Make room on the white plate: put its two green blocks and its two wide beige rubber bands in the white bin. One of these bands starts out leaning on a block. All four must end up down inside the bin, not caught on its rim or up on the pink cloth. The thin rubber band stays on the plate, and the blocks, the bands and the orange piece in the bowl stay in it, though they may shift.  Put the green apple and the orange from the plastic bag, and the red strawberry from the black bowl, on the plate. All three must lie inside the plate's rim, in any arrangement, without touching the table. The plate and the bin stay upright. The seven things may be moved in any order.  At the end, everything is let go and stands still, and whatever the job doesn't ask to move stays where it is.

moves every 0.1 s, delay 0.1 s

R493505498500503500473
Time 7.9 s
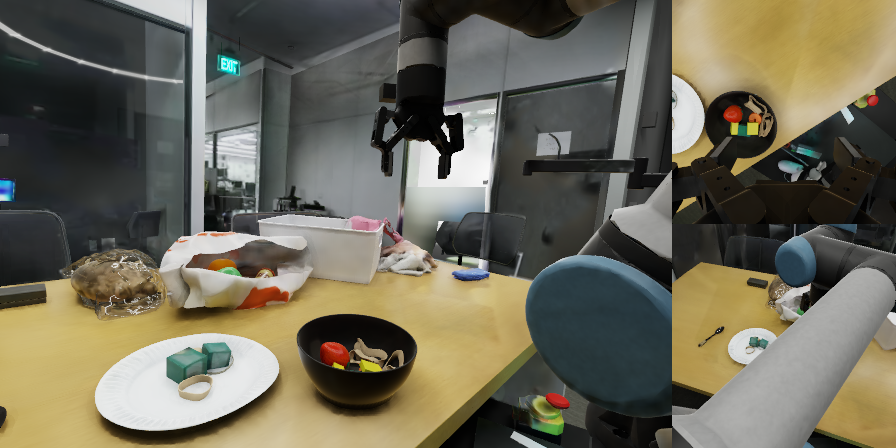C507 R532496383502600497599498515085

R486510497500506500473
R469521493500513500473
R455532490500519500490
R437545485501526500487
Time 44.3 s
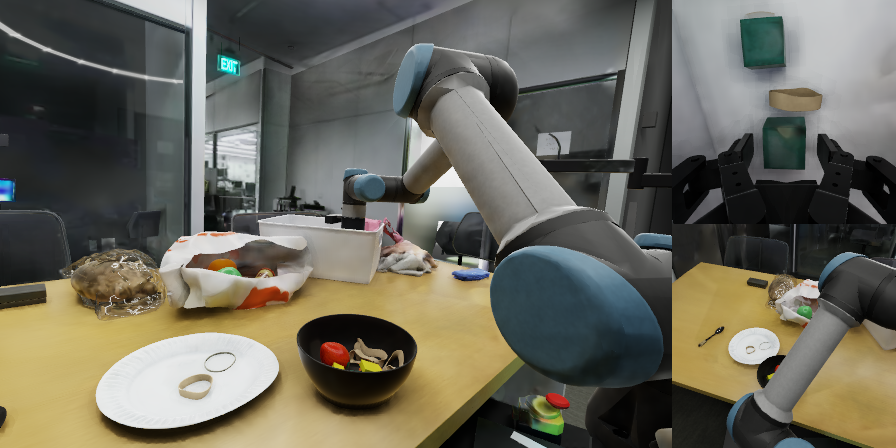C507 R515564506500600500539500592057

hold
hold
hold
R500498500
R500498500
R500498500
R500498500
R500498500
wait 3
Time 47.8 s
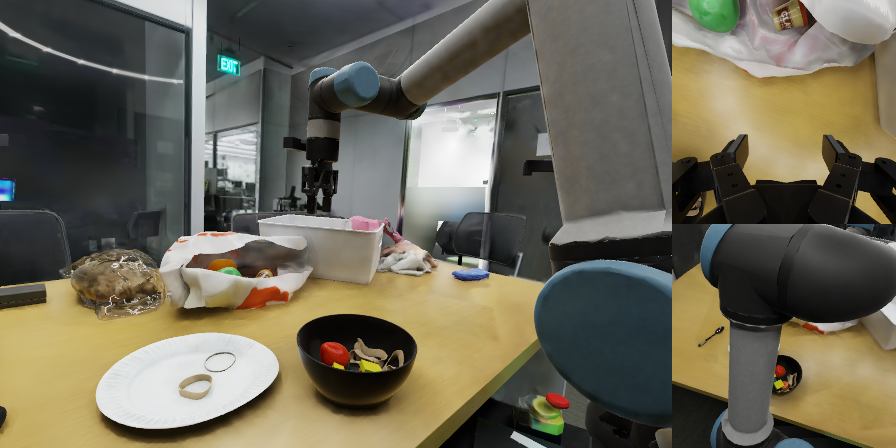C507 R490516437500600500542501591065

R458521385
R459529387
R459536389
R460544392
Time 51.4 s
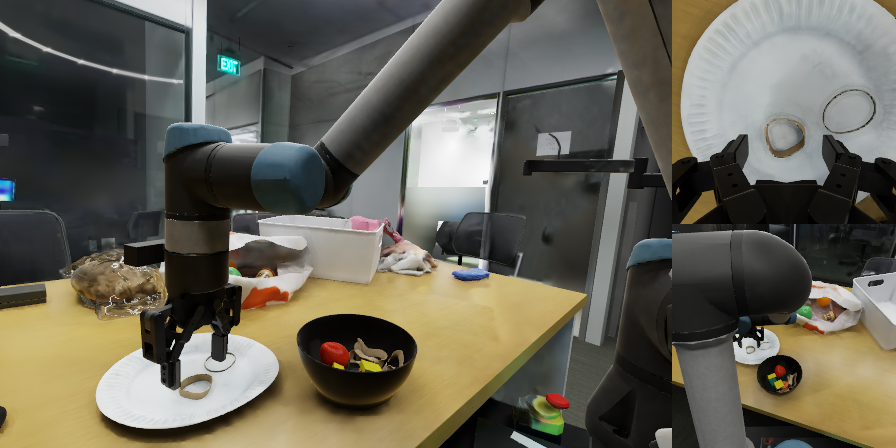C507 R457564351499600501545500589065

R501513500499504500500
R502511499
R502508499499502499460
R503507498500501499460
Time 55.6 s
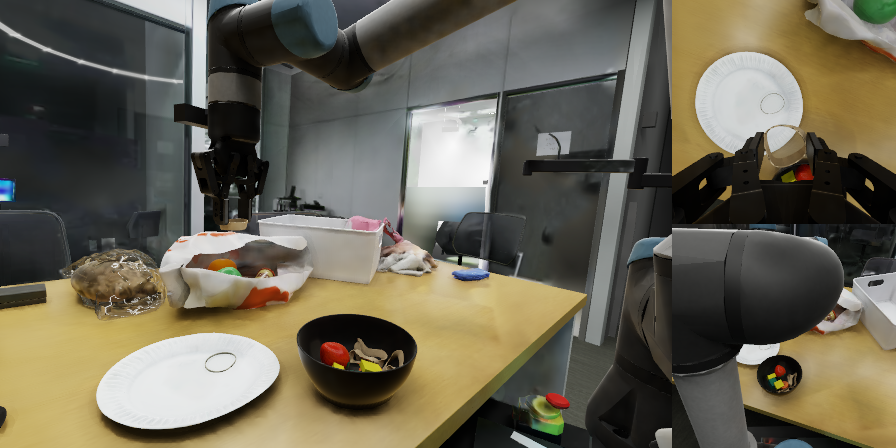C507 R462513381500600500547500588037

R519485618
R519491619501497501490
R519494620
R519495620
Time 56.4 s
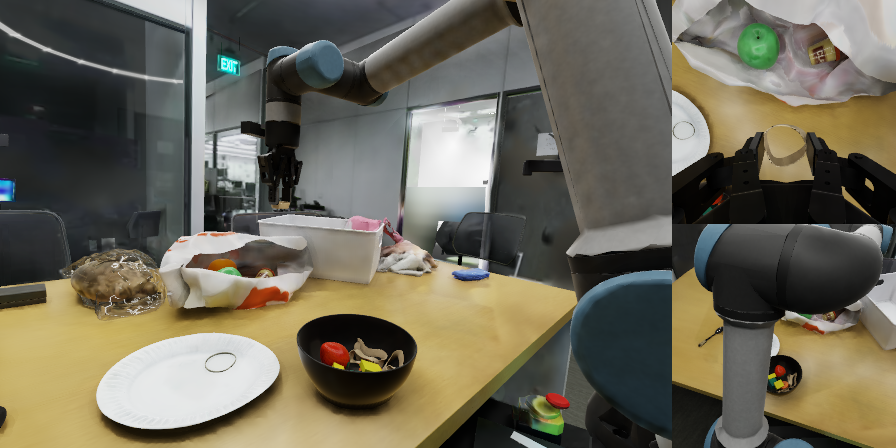C507 R470510434500600500544500590037

R520496620
R520496620
R520496620500497500490
R520497620
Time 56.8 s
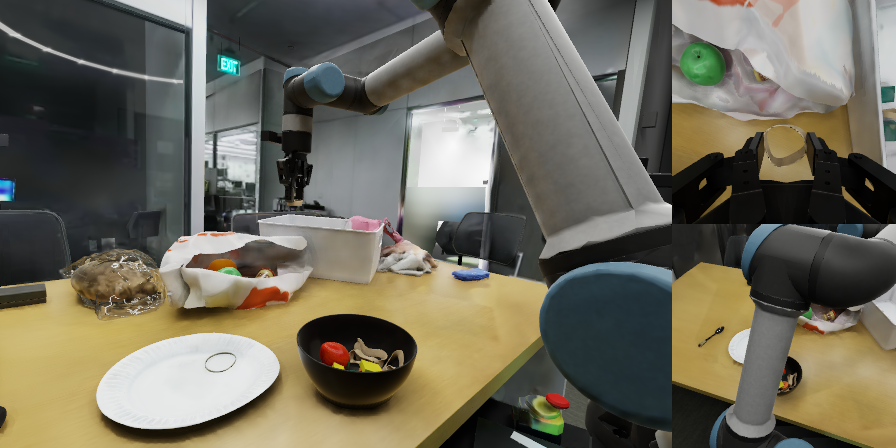C507 R474510463500600500543500590037

R520497619
R520509616501497501490
R519521612501497501490
R516547592
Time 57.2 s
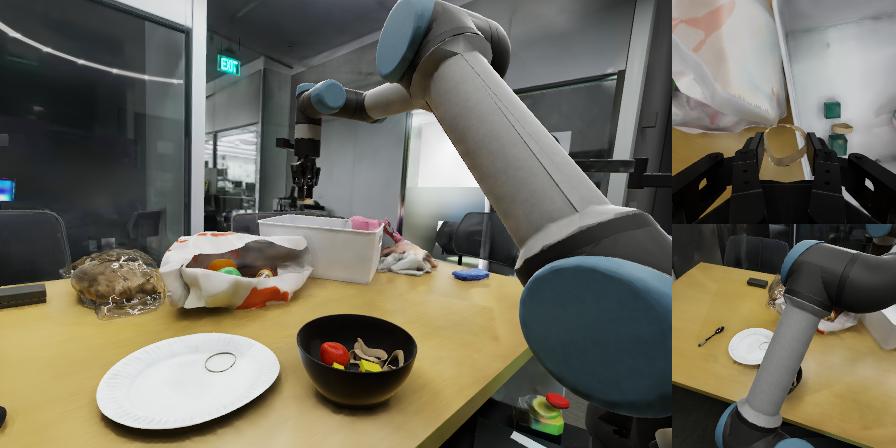C507 R479511495500600500541500591037

R513570572
R509590547
R506603528
R504606515
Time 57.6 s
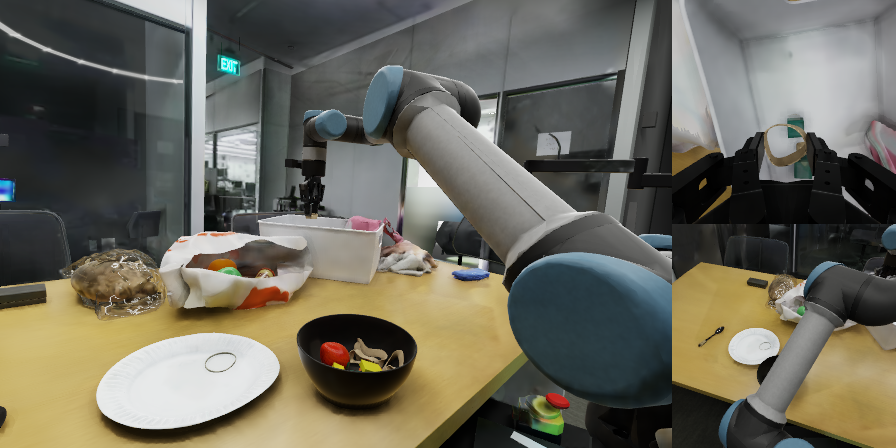C507 R481526510499600500540500592037

R502607507
R502593502
R501579500
R501561500
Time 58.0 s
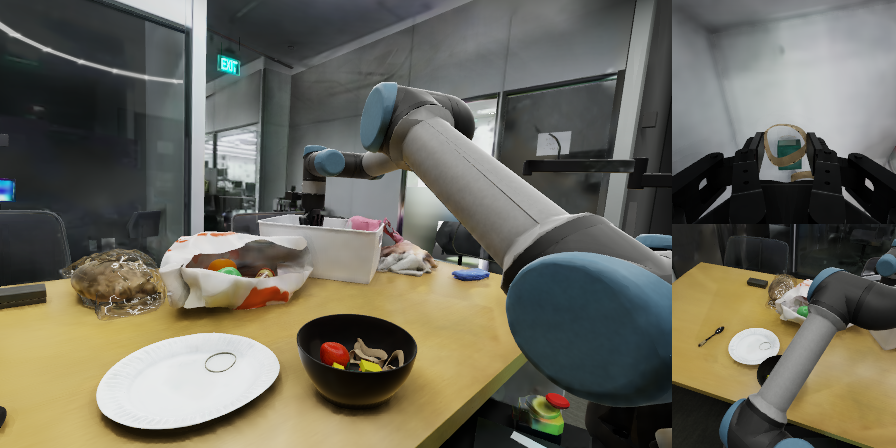C507 R482551513499600500539500592037

R501547500
R501530500500500500522
R501518500500500500522
R501509500500500500522
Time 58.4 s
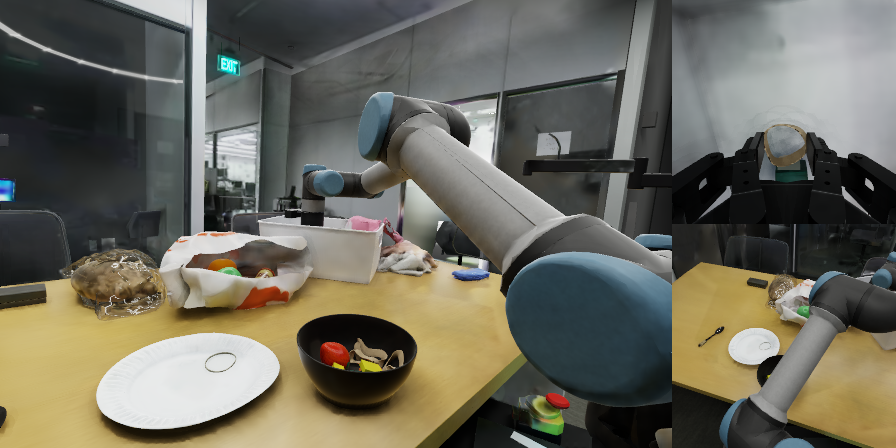C507 R482564513499600500539500592037

R501504500500500500522
R501501501500500500519
hold
hold
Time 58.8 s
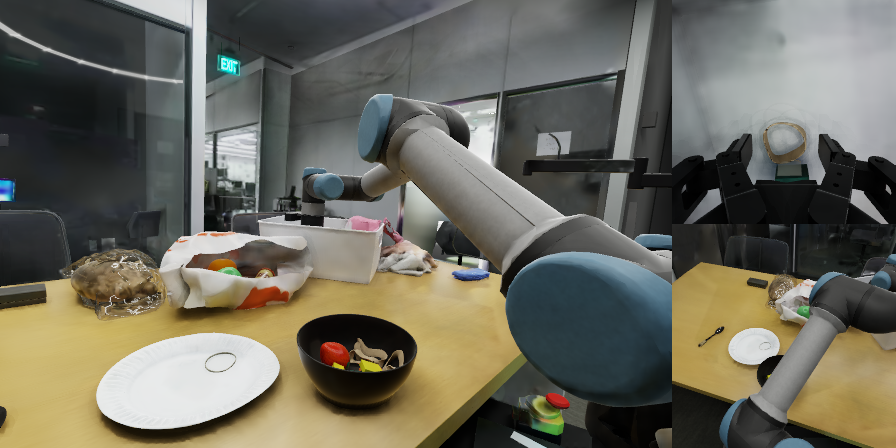C507 R482565513499600500539500592059

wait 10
R500491499
R500481499
R500457499
R499435500
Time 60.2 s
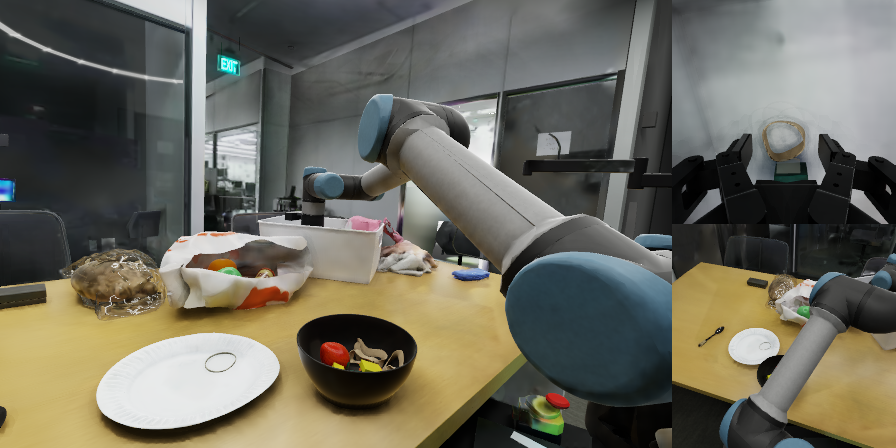C507 R482563513500600500539500592059

R499411500
R499394501
R501382498
R502376496
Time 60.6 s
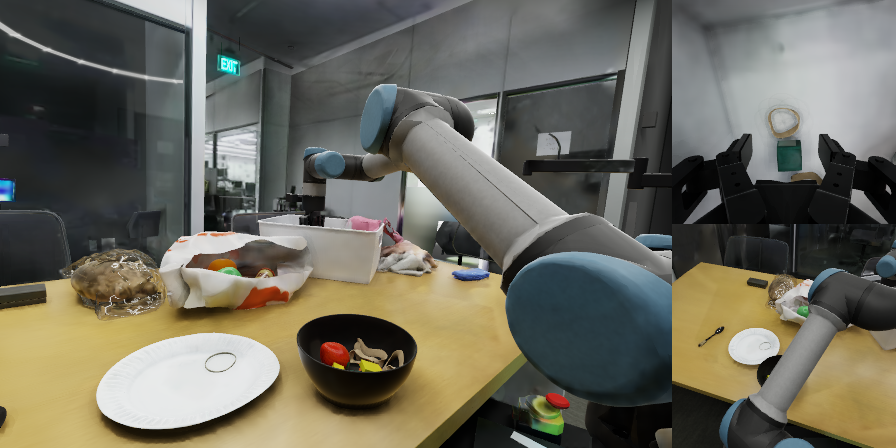C507 R482546513500600500539500592059

R511377483500501500500
R519380470500503500500
R532392452499505500500
R542403438499508500500
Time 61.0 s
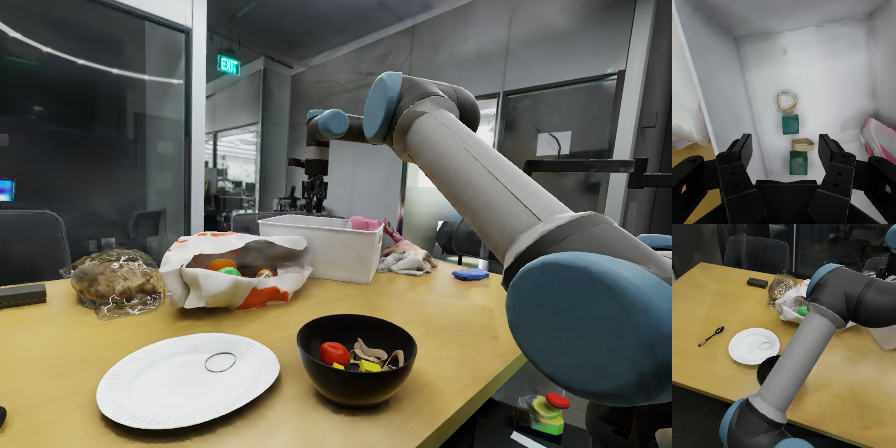C507 R484518510500600499540501592059

R549414426499509500500
R554423418499510500500
R557428413499511500500
R559431411499511500500
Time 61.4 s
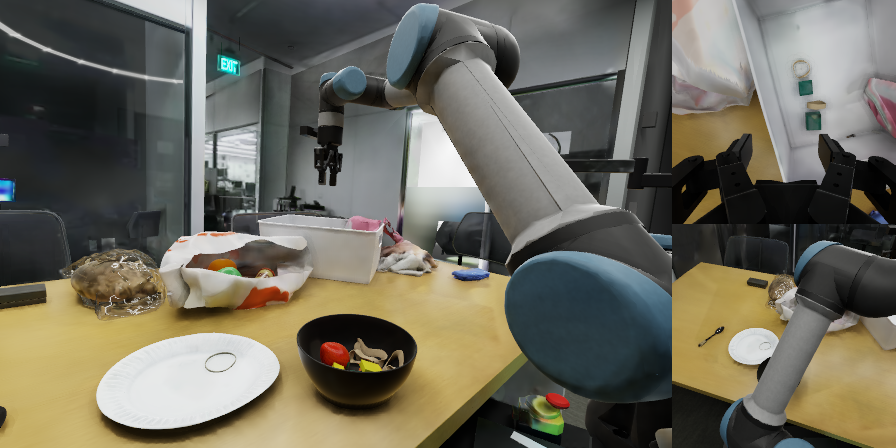C507 R495497495500600498546502589059

R559433410498511500500
R559434410498511500500
R559435410498511500500
R559435410498511500500
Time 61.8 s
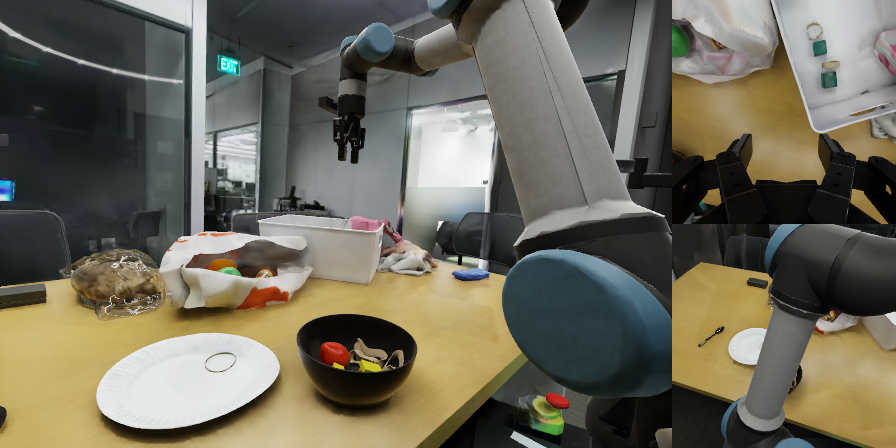C507 R511478471500600497555503583059

R559435410498511500500
R559435410498511500500
R559435409498511500500
R559435409498511501500
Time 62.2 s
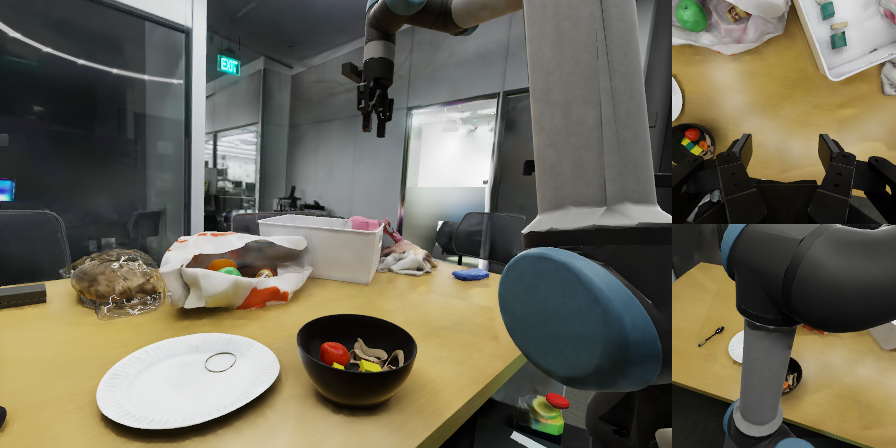C507 R523465453500600495561504579059

R559435409498511501500
R559436409498511501500
R559436409498511500500
R558436409498511500500
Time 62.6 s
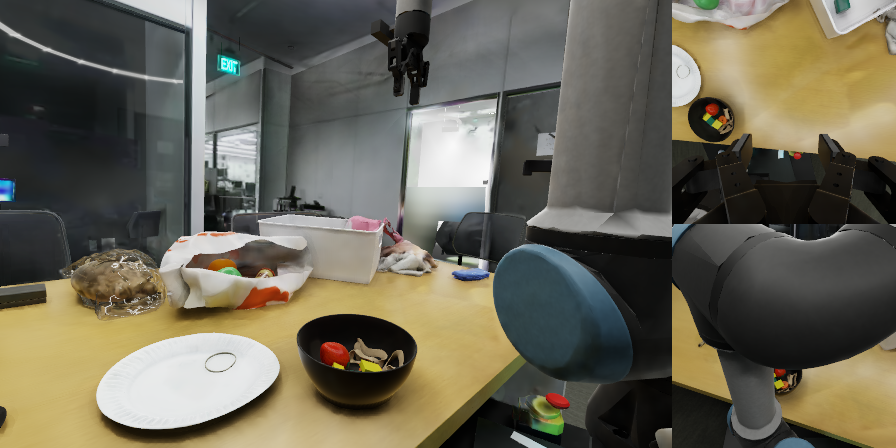C507 R537449432498600494568505573059

R558436409498511500500
R558436410499511500500
R557435409499511500500
R557435409499511500500
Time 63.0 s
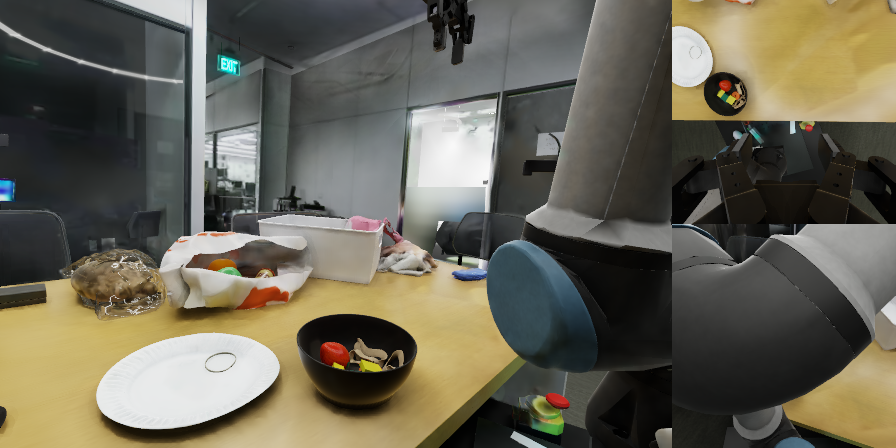C507 R551433411498600492575507566059

R553436406499511500500
R549436404498512500500
R536440398499509500500
R525443393499507500500
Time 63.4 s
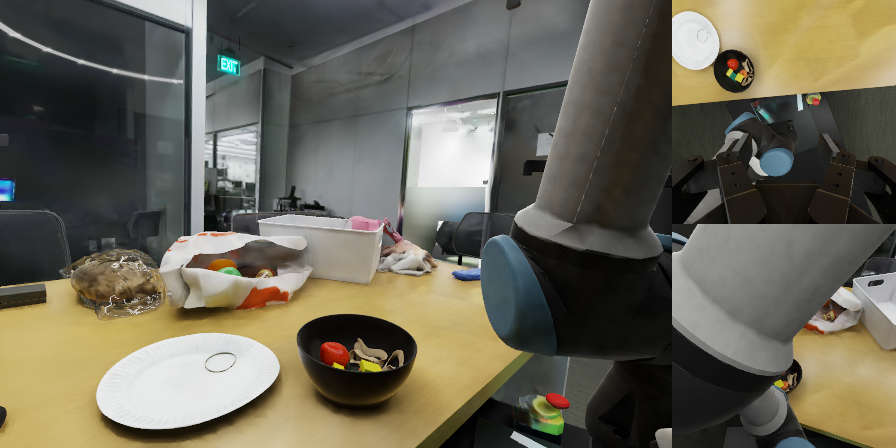C507 R565418389497600491580508559059

R506448389500505500500
R491453387500505500500
R479459385500506499500
R471464384500507499500
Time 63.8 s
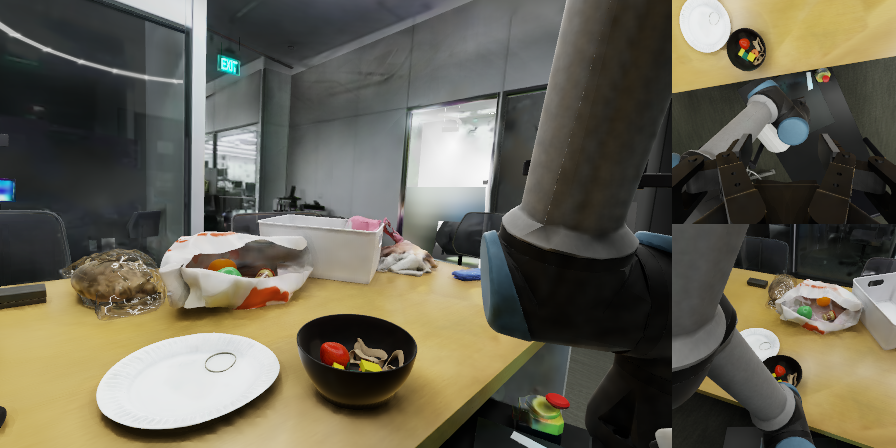C507 R568403360496599491584508554059

R466471383501508499500
R462477383501509499500
R458485384502510499500
R455492384503510499500
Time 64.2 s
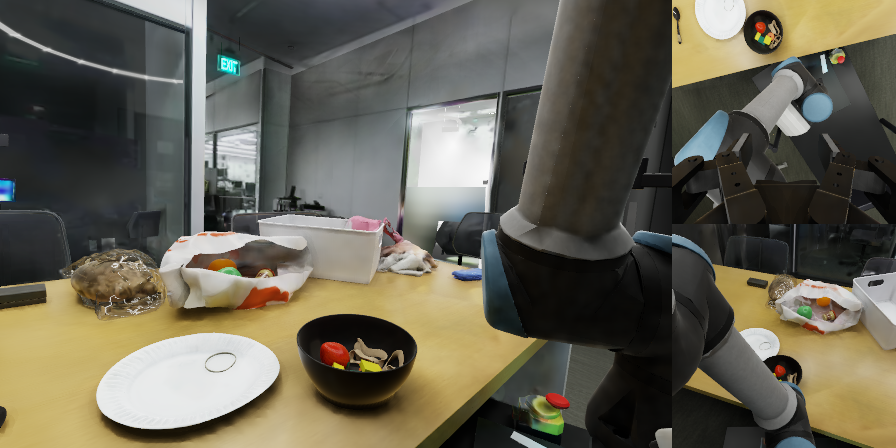C507 R560396333497600491587507548059

R448505389505511498500
R441516394507512497500
R430531407508514496500
R422543417510516495500
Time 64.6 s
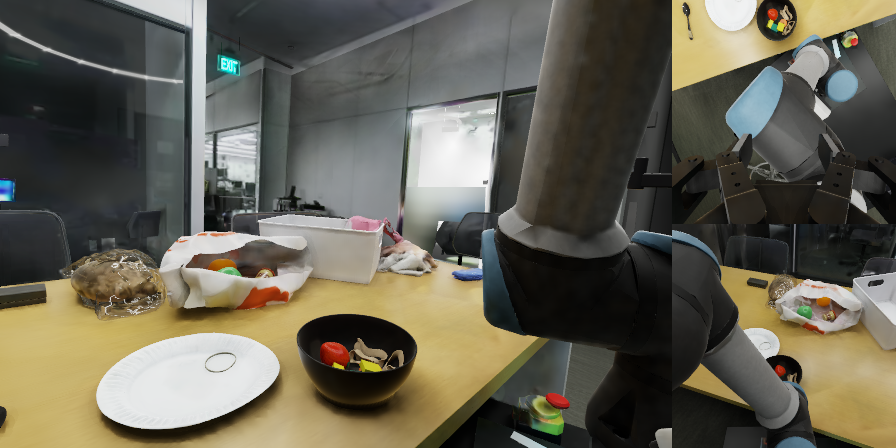C507 R547396306498600496592504540059

R413553435509517495500
R407559449509518494500
R404566466509517493500
R404572479509516492500
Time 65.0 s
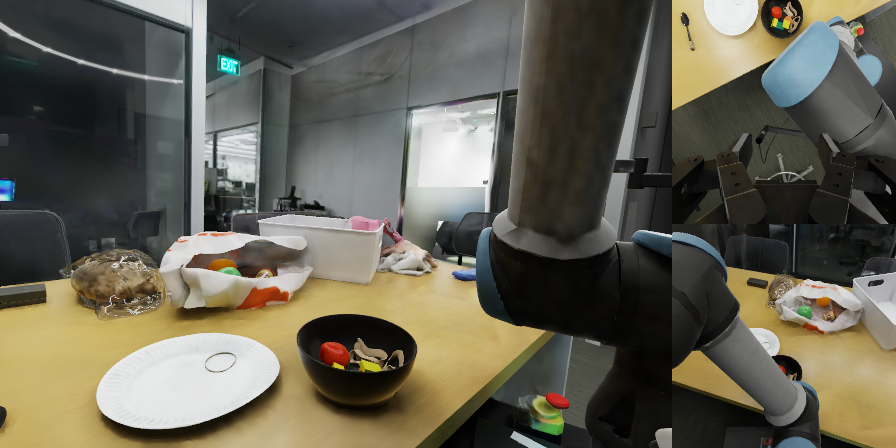C507 R527408291502600503596497527059

R411575494508514492500
R420577506506513493500
R437567512504511494500
R452557515503509496500
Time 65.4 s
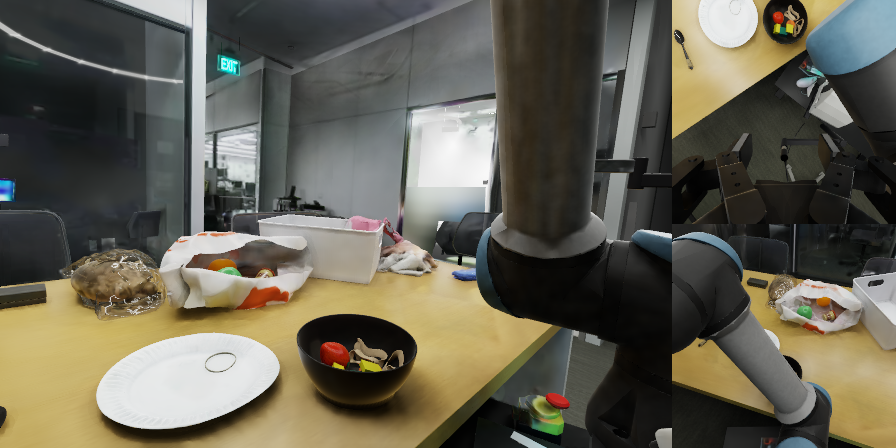C507 R508423289508599509598491516059

R469539512502506498500
R482524509501503499500
R491513505
R496506503
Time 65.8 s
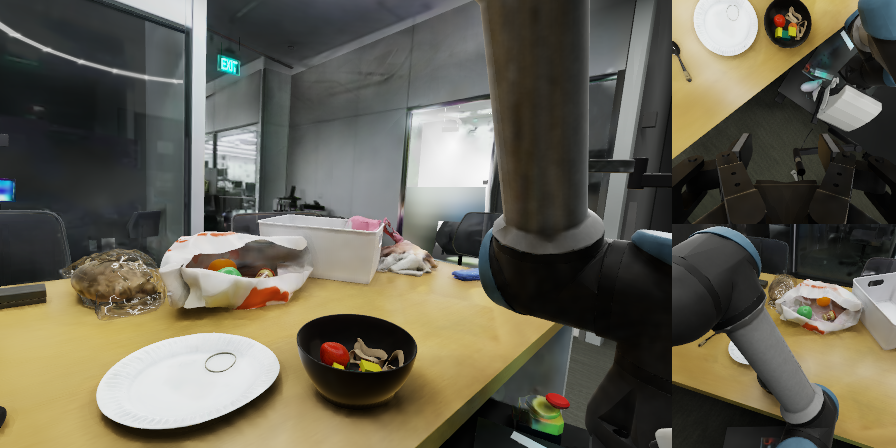C507 R499435292511599510599488510059

R498502501
hold
hold
hold
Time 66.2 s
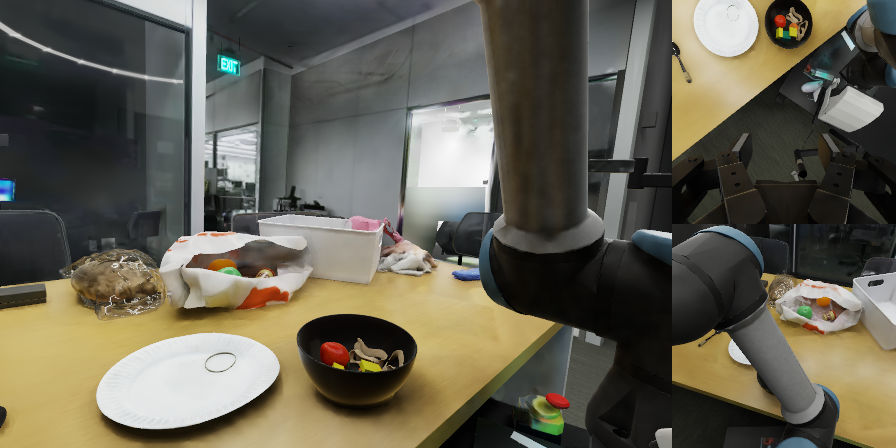C507 R498435293511599510599488510059

hold
R501508506
R502516511500499502500
R504535524500497504500
R506552536500495506500
R509571549500493508500
R511585558500492509500
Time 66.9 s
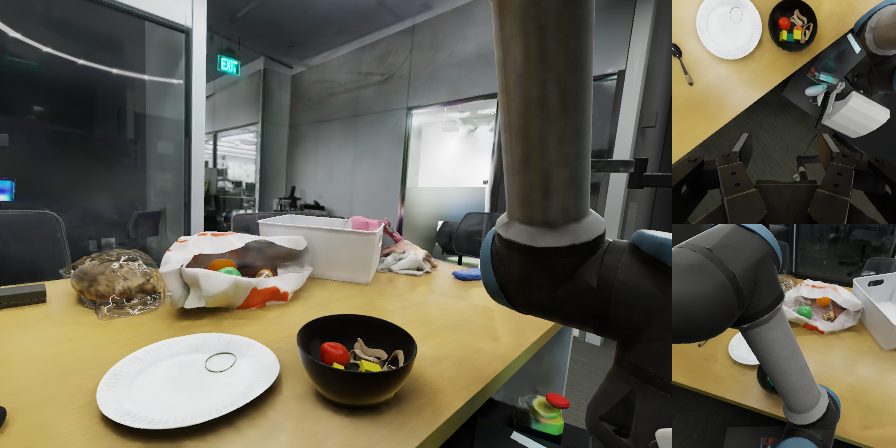C507 R499444298507599510599491513059

R513594565500491510500
R514600568500490511500
R515602570500490511500
R515603571500490511500
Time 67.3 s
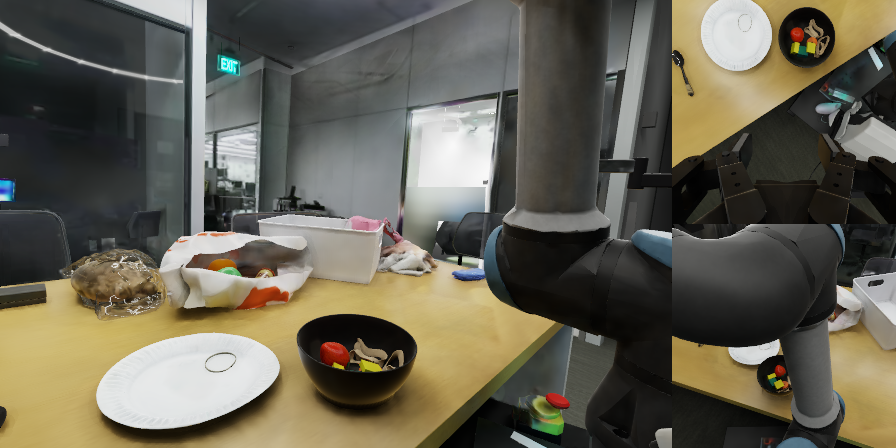C507 R501463312499599510598499519059

R515603571500490511500
R515603571501490512500
R515603571501490512500
R515603571501490512500
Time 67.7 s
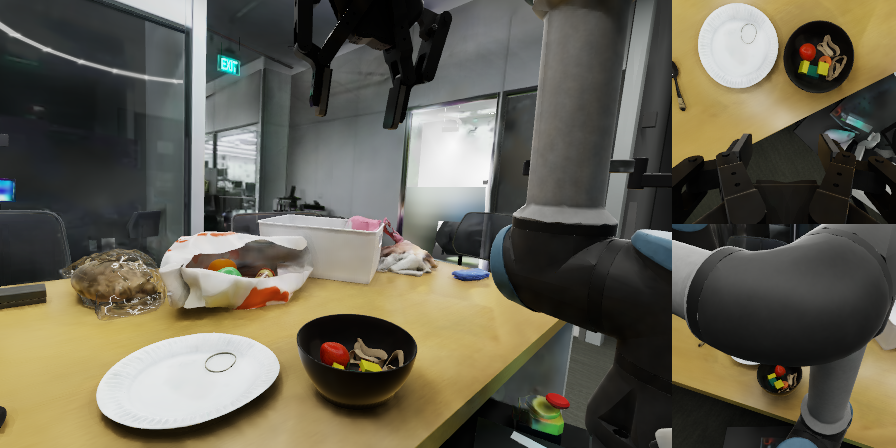C507 R504488328489599510596508528059

R515603571500490511500
R515603571500490511500
R514604570500490511500
R513604568500490512500
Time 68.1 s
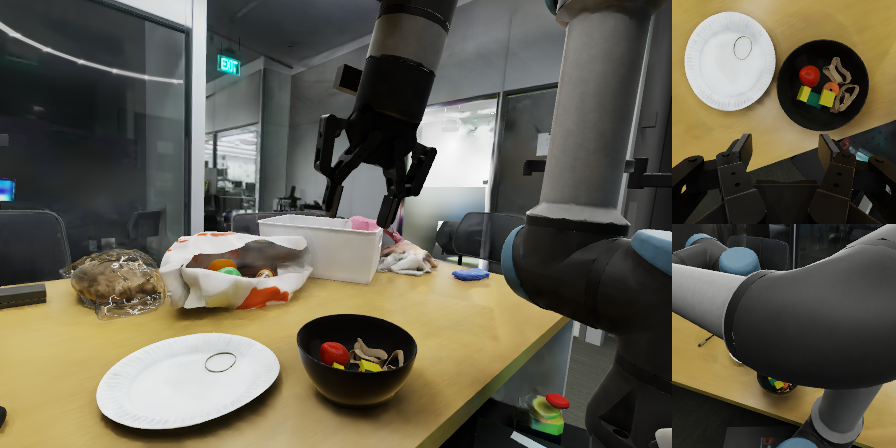C507 R507515348477597508591518536059

R507601558500492510500
R501598548501494508500
R497582533501496505500
R494567521500497502500
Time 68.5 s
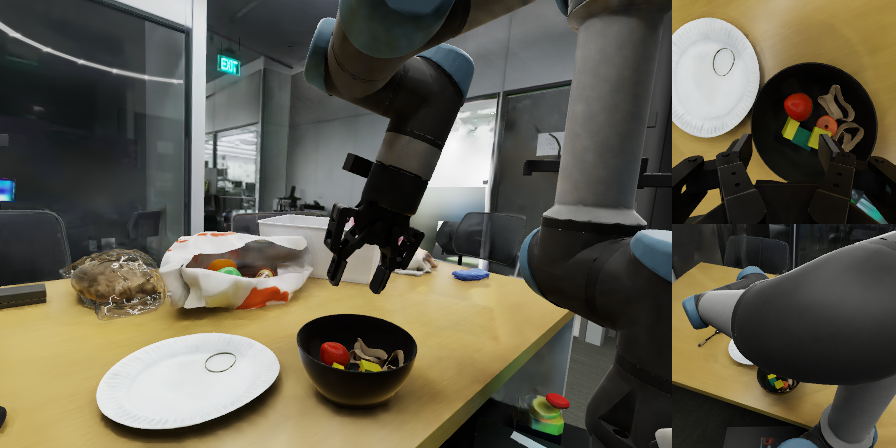C507 R508539361468595507587526542059

R496545512
R498529506
R500516502
R501509501
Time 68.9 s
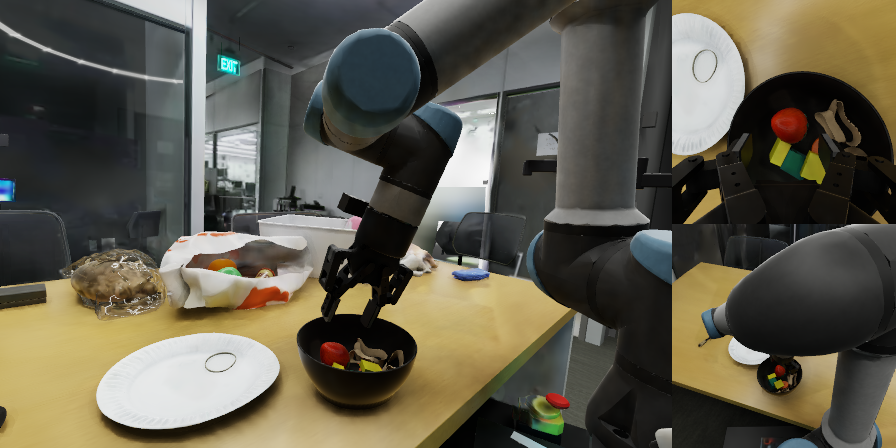C507 R506549364467594506586527543059

R502505500
R502503500
R502503499
R502502499
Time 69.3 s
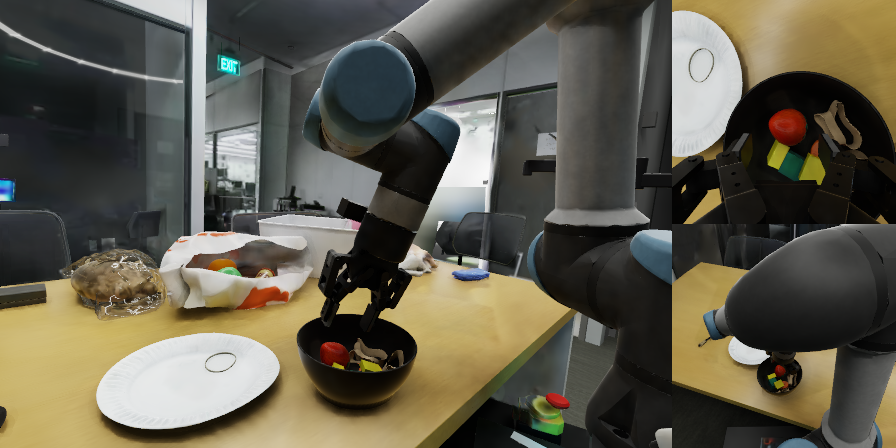C507 R506550364468594506586527544059

hold
hold
hold
hold
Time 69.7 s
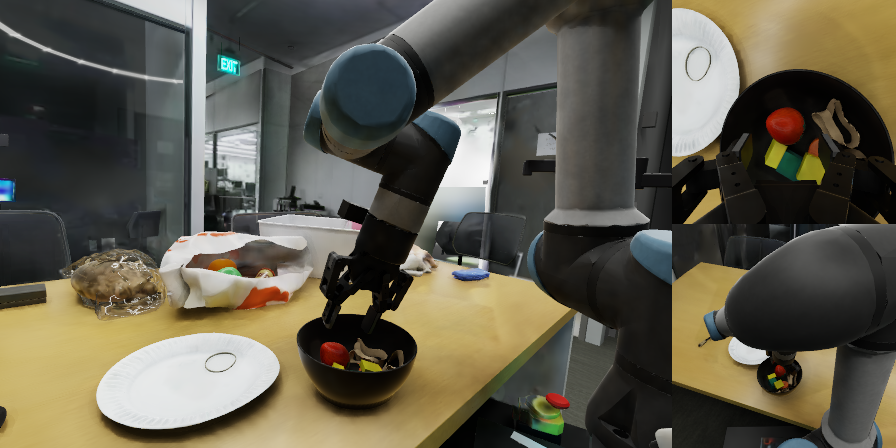C507 R507551364468595506586526543059

hold
R498505500501501500500
R497511501501502500500
R494522502
R491531503
R490534503
R489534503
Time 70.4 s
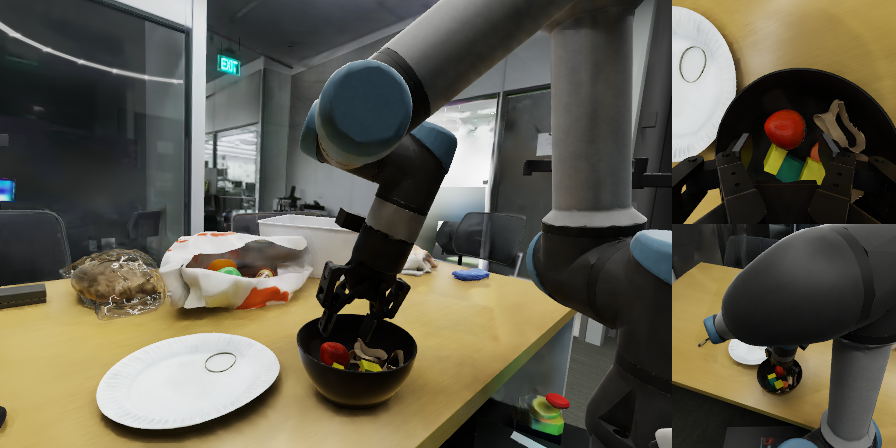C507 R505555364468595507587526542059

R491530503
R492526503
R495518503
R497512502
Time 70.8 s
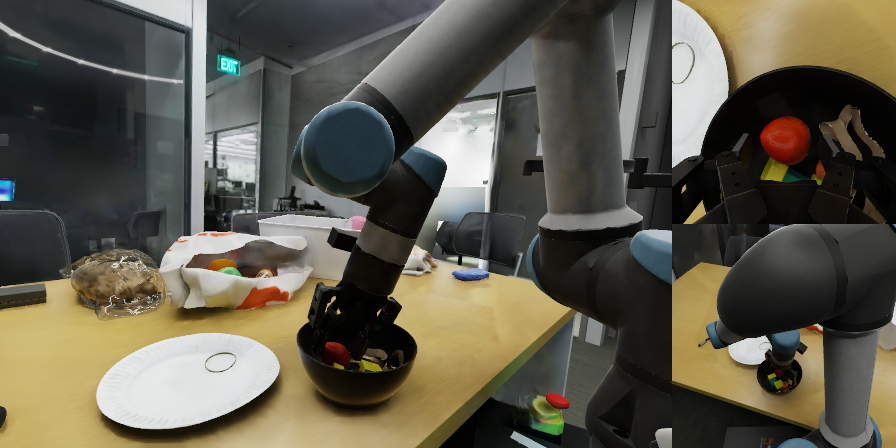C507 R503563364468595507587526542059

R498507502500500500460
R499503502500500500460
R500502502500500500460
hold
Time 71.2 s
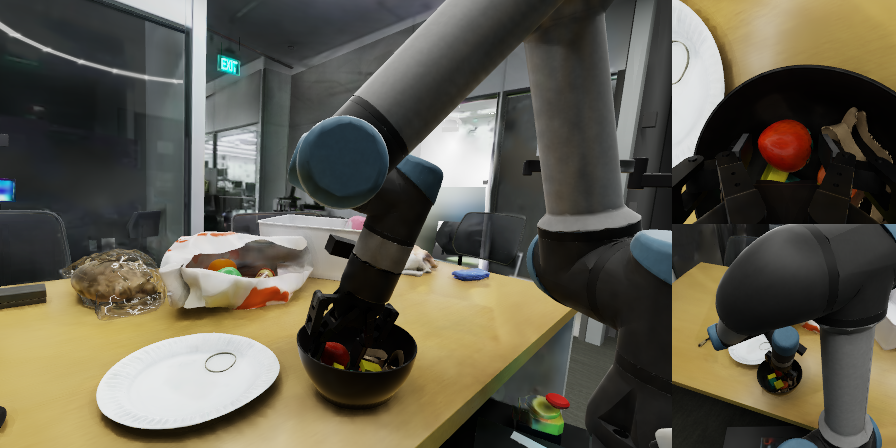C507 R502564365468595507587526542052

R500500501500500500460
R500498501500500500460
R500498501500500500460
R500498501500500500460
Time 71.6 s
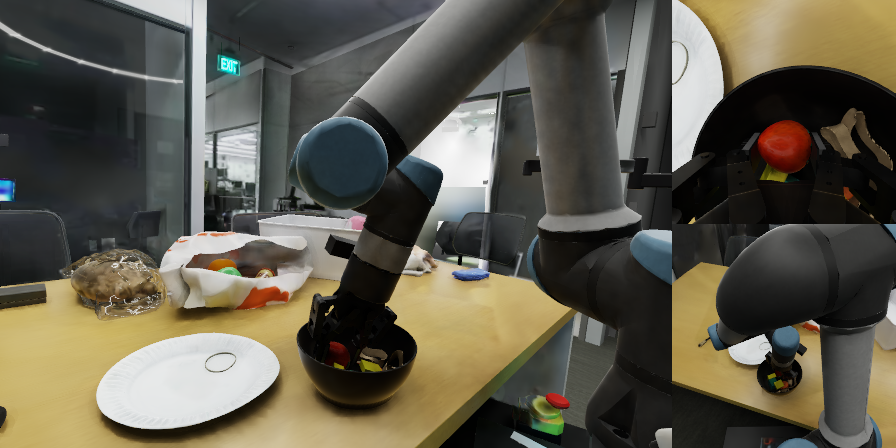C507 R503564365468595507587526542041

hold
hold
hold
R499498500
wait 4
